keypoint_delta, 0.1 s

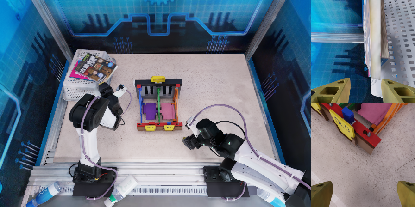R 158 862 319, -41 77 49, 74 -3 67, 69. L -289 836 578, -51 -1 86, 1 100 2, 33. Camera 970, -1 87 49, 100 1 0

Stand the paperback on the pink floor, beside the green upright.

R535492507481493462460497493 L500508499503499500504508503
